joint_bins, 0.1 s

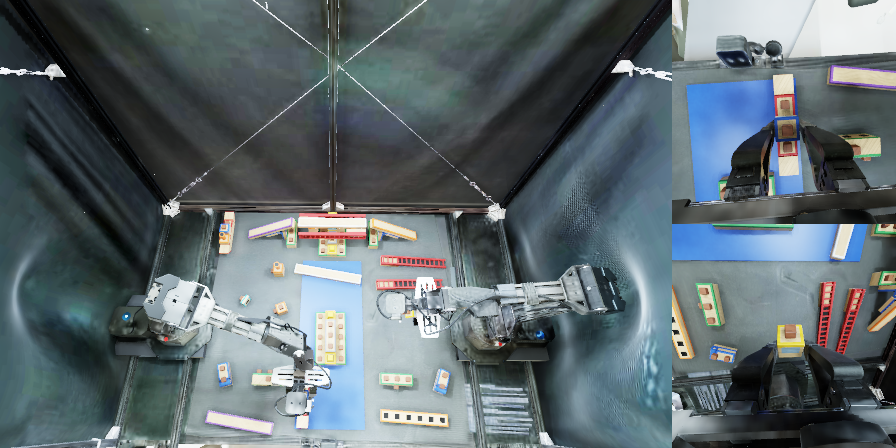R joints 2 -29 38 -7 71 4, 14 -234 183, 11 16 -98, 99 0 12, 31. L joints -14 20 14 -36 54 96, -197 75 60, -49 1 -87, 1 100 0, 31. Camera -248 -11 1233, 45 0 -89, 1 -100 1

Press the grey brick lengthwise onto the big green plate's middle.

129 127 130 127 128 130 1 128 128 128 128 128 127 204
